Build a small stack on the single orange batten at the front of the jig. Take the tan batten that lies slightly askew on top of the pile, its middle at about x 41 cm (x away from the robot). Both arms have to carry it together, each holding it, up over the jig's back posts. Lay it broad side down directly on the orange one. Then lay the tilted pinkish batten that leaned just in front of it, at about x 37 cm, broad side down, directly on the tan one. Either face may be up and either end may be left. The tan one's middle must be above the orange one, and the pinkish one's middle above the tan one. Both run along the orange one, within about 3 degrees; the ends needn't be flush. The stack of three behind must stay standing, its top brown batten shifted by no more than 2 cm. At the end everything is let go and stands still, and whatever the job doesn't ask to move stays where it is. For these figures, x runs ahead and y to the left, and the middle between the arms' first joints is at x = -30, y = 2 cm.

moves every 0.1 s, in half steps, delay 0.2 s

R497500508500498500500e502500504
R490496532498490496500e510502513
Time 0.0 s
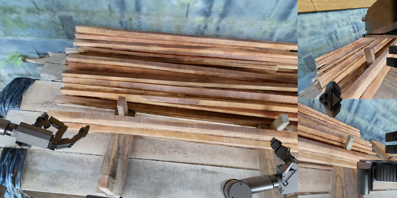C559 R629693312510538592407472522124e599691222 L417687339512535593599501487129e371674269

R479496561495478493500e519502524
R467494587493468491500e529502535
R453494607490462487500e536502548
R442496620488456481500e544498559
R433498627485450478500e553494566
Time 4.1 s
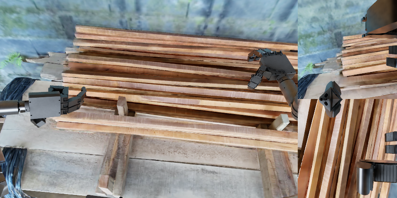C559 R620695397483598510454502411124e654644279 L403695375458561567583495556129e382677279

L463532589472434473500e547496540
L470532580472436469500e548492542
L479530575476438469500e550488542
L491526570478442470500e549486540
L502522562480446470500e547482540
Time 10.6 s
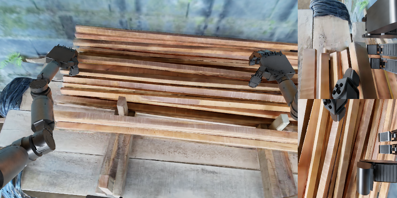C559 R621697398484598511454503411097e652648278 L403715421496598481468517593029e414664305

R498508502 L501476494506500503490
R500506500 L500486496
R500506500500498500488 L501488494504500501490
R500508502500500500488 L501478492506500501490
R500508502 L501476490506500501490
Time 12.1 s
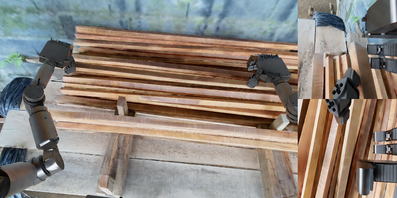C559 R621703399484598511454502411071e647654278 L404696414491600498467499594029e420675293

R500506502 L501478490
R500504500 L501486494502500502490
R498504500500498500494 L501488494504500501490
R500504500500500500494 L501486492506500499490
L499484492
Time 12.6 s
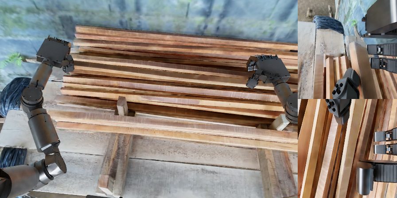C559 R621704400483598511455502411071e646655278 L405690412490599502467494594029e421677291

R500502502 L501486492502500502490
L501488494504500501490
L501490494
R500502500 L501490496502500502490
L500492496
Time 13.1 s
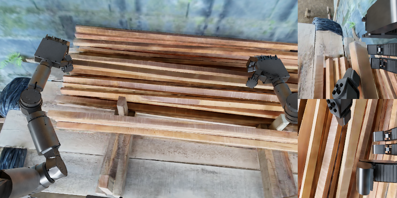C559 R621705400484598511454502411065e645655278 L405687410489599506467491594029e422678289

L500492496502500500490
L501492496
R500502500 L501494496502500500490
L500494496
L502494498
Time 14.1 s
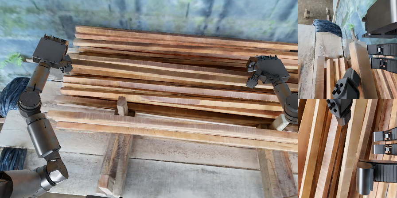C559 R621705400484598511454502411065e645656278 L405684409488599508467488594029e422679287

R500502500 L500496498502500500490
L502496498
L502496498
L500494498
L500496498502500500490
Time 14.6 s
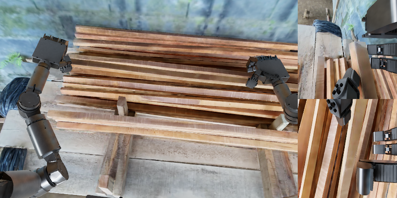C559 R621705400484598511454502411065e645656278 L405683408488599509467487594029e423679287

R500500502 L500496498
R500502502
hold
hold
hold
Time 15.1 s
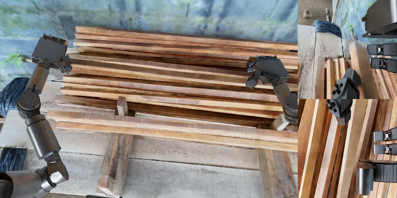C559 R621705400484598511454502411065e644656278 L405682408488599510467487594029e423680286

hold
R500508502500498500495
R500518504
R500518504
R499516504
R500516504
R500514504
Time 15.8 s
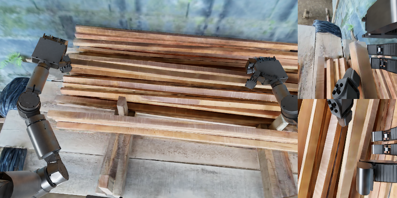C559 R621709401483598511455502411060e641659278 L405682408488599510467487594029e423680286

R500512504
R500512502
R500510502
R500508502
R500504502
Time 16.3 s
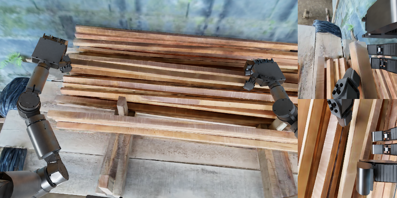C559 R621713401483598511455502411060e637660279 L405682408488599510467487594029e423680286

R500504502500500498496
R500506502
R500506502
R500506502
R500506500
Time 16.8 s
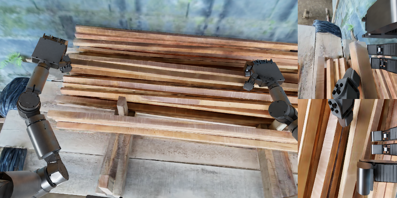C559 R621714402483598510455502411055e635659280 L405682408488599510467487594029e423680286

R500504500
R500504502
R500506502
R500504502
R500504500
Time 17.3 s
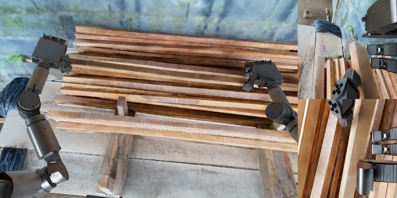C559 R621716402483598510455502411055e634659280 L405682408488599510467487594029e423680286

R500504500
R500504500
R500504500500500500491
R500504500500500500491
R500504500
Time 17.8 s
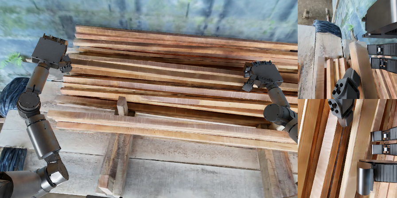C559 R621717402484598510455502411046e634658281 L405682408488599510467487594029e423680286

R500502500500500500460
R500500500500500500460
R500500502500500500478
R500500500500500500477
R500500500500500500477
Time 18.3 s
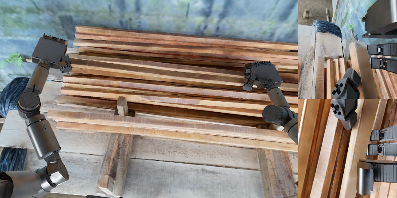C559 R621717402484598510455502411032e633658282 L405682408488599510467487594029e423680286

hold
hold
hold
hold
R500488498 L498500496
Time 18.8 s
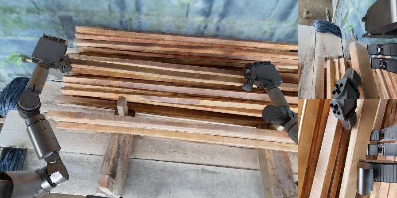C559 R621717402484598510455502411032e634659281 L405682407488599510467486593029e423680286

R499478494500500496490 L495502493500498498490
R495476491 L493502493500498496490
R493476491500500502490 L493502493501500496490
R493480493 L493502493
R492482487500502500490 L493502489500500496490
R492482481 L490502485
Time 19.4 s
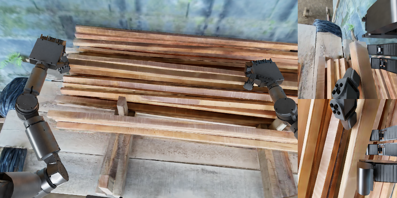C559 R620711400488599511456504411032e639660277 L403682406491599511466486593029e422681285

R489484479498502502490 L488504485500502498490
R494484481500500498490 L490504485
R496488484 L490502487502500498490
R494490483 L490504485
R489492477500502500490 L490504483500500498490
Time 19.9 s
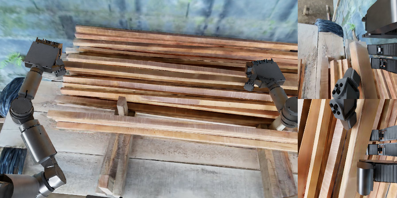C559 R618707396490599511455505411032e646658275 L401682402493599511467487593029e420682283

R491494475 L488504483
R491494475500502498490 L488504483502502498490
R491492479 L490502485
R491494479 L490504483
R491494477502500500490 L490504483500502498490
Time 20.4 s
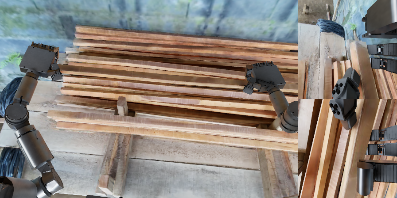C559 R615704389491599511454506411032e652657272 L397683397494599512467487593029e417684279

R489496475 L490504483
R489494475500502498490 L488502483
R491494479 L490504485
R491496479e502514484 L490504483502500498490
R489496477502500500490e501518480 L490504481
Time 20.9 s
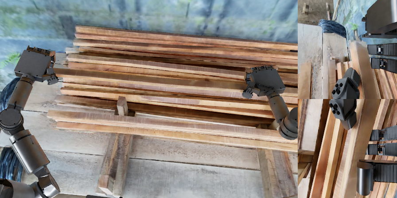C559 R612702383492599512454507412032e654658269 L394684393496599513468487594028e415686275

R487496473 L490504483500502498490
R491496475500502498490 L488504483
R489496479 L490502485
R489496477 L490504485502502498490
R491496475e498520480 L490504483
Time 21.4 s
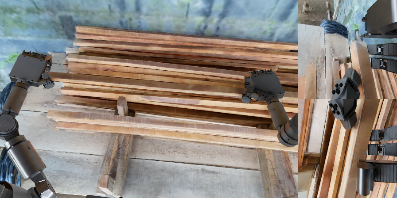C559 R609701377493599512453508412032e655660265 L391685389497599513468487594028e413687272

R489498475502502500490e495524478 L490502481
R489502473 L490504481
R491498477 L490502485
R489498477 L490504485
R489498477500502498490 L490504483500502498490
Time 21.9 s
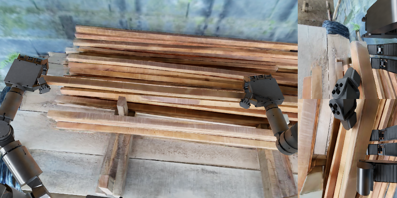C559 R606700370494599513452509413032e655664261 L389685384498599514469486594028e410689268

R489500475e492520481 L490504483
R491500475e493522477 L490502483
R489500477 L490502485
R489500477 L490502485
R491500475 L490504483500502500490
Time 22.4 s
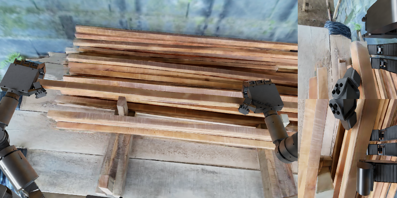C559 R604700364495599513452509413032e655667257 L386686380499599514470487594028e409689265

R491502475500502500490 L490504483
R489502475e487522479 L490502483
R489500477e487522477 L492504483
R491502475 L490504483500502500490
R491502475500502500490 L490502483
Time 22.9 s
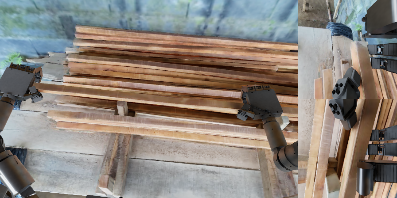C559 R601700357495599513451509413032e654671253 L384687376499599514470487595028e406690262

R489502475 L490502483
R489500475 L490504483e477500477
R491500477 L490504485500502498490e473500475
R491502477500502500490e481524474 L490504485
R491504475e476528469 L492502483
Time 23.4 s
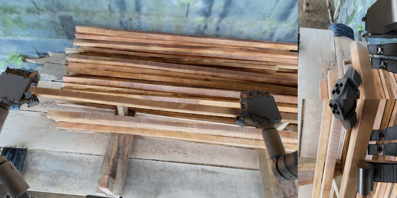C559 R598700350495599513450509414032e651675247 L381687371500599514472487595028e403690257

R486506471 L490502483
R489504475 L490502483
R491504477500502500490 L492504483e476498473
R491508477e478520472 L492504483500502502490e472496469
R489514479 L492504483
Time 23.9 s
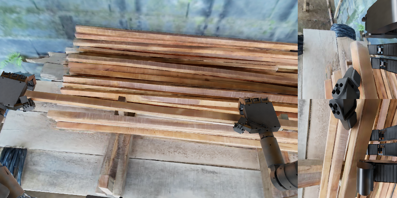C559 R595700343495599514449509414032e648679241 L378688366501599514472487595028e400690252

R489516477 L492504483
R491514479 L490504485
R492512481500502502490 L492504485e481496476
R492516487e478516468 L494504487500502502490e479494474
R495522489e480514466 L495504491
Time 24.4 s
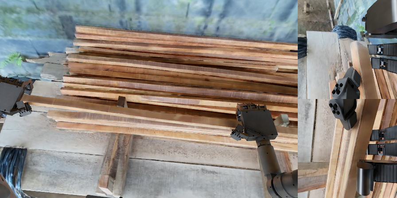C559 R593704338495599514449509415032e644683234 L376689362500599514473486595028e396690247

R495522491500500504490 L495504493500500502490
R495520491 L497504492
R495516493 L497502492500500502490e486494482
R497514492 L497502492e481494478
R497512494 L497502494
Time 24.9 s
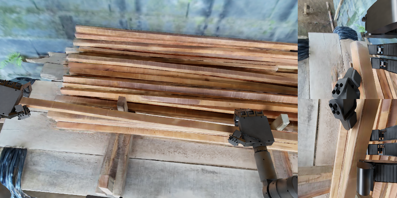C559 R591709335493599514448508415032e641685229 L375690360498599514474486595028e394689244

R498512498500500502490 L498502498500500502490
R500512500e488506483
R500512500e488506483 L500500498
R496512499 L500500498500500502490e486494488
R498510498500500502490 Le482494486
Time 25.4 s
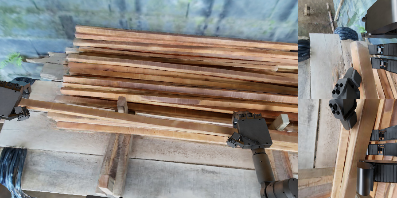C559 R591712335491599514448507415032e639686226 L375690359497599514474485595028e392688241

R500508500 L500502500
R500506500
R500506498 L500502498500500502490
R500506500
R500506500 Le485494490
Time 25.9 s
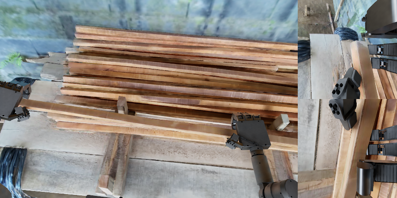C559 R590714335490599514448507415032e638686225 L374690359496599515474485595028e391688240

R500506500 Le482492488
R500504500
R500504500500500502490 L500500500500500502490
R500504500
R500504500
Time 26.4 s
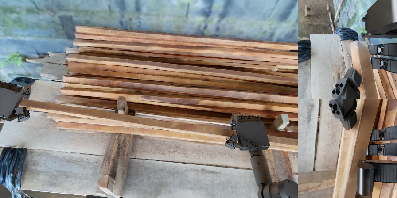C559 R590716334490598514448507415032e638686224 L375691359496599515474485595028e389687239

R500506500 L498502500
R500506500
R500504500 Le489494491
R498504500 Le487494490
R500504500
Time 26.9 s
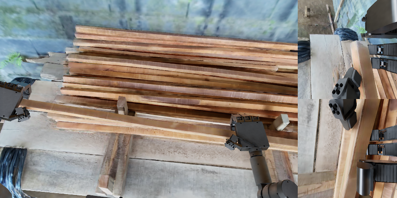C559 R590717334489598514448507415032e638687224 L374691359495599515474485595028e389687238

L500500498500500502490
hold
hold
hold
hold
